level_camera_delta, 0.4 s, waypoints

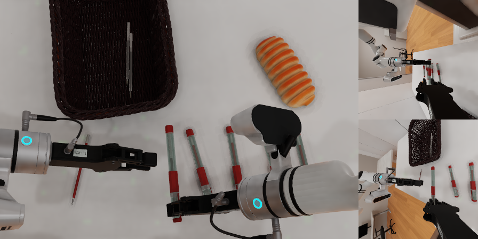R -12 731 78, -69 72 -2, 72 69 10, 13. L -60 696 143, 92 38 0, -38 92 -1, 23. Camera 848, -1 96 28, 100 1 0

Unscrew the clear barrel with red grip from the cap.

R510481488494508541487 L519501500500501500501
